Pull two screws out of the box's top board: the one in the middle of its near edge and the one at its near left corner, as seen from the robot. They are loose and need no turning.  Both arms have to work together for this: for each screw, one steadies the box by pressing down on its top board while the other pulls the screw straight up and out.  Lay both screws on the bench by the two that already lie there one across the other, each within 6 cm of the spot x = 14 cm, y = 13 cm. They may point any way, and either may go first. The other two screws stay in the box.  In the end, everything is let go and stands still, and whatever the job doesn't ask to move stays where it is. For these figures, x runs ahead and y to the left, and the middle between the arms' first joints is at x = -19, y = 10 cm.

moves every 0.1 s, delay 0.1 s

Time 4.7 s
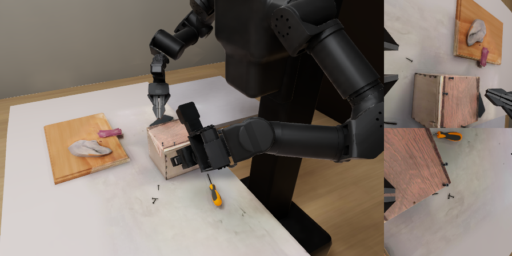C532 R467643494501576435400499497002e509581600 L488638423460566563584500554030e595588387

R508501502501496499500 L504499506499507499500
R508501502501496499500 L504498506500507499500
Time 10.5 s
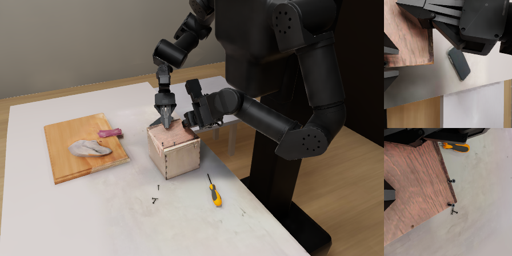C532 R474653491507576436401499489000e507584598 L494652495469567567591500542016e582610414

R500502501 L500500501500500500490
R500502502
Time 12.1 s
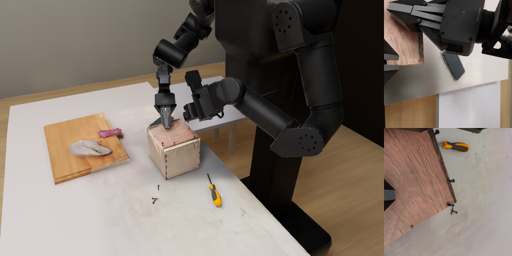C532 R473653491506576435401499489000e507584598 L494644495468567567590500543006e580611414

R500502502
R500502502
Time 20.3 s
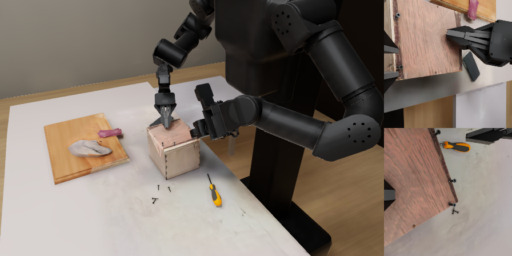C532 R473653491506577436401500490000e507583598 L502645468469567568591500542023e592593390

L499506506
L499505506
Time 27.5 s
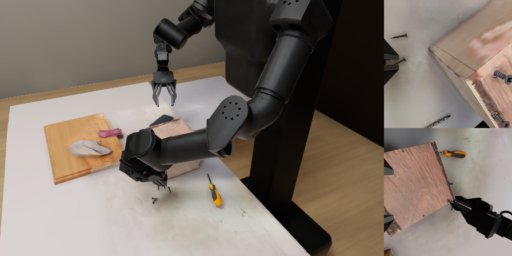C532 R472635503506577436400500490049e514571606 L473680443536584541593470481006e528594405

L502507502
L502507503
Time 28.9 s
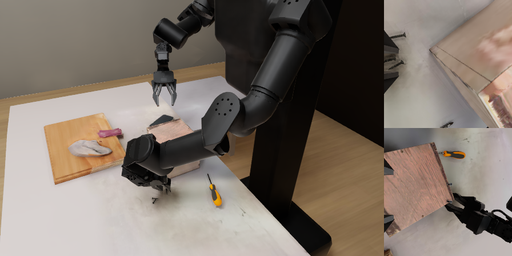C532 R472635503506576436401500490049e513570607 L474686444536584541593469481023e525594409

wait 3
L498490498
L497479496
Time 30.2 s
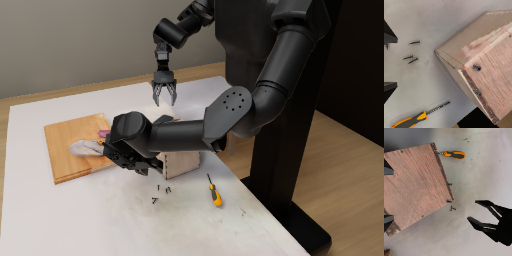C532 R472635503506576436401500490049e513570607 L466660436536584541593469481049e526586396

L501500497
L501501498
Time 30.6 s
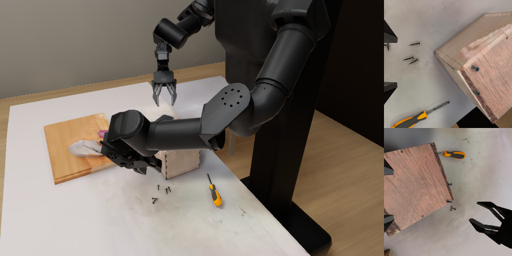C532 R472635503506576436401500490049e513570607 L466659436536584541593469481049e525585396

hold
hold
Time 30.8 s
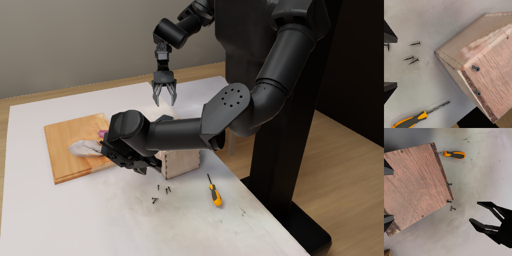C532 R472635503506576436401500490049e513570607 L466660435536584541593469481049e525585396

hold
hold
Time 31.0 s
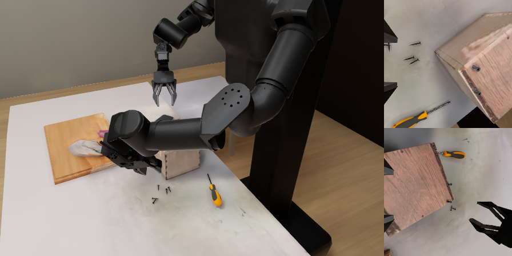C532 R472635503506576436401500490049e513570607 L466660435536584541593469481049e525585396

hold
hold
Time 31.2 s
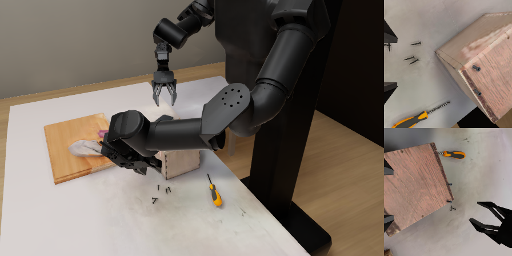C532 R472635503506576436401500490049e513570607 L466660435536584541593469481049e525585396

hold
hold
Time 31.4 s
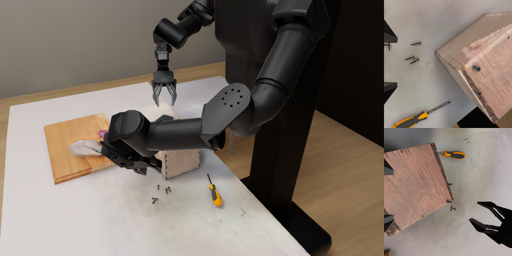C532 R472635503506576436401500490049e513570607 L466660435536584541593469481049e525585396

hold
hold
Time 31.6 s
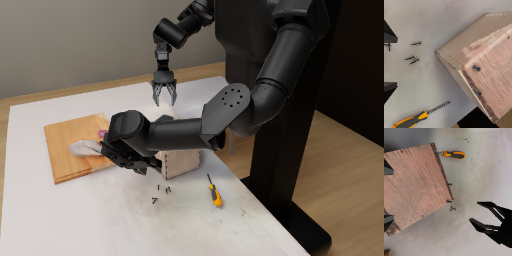C532 R472635503506576436401500490049e513570607 L466660435536584541593469481049e525585396

done
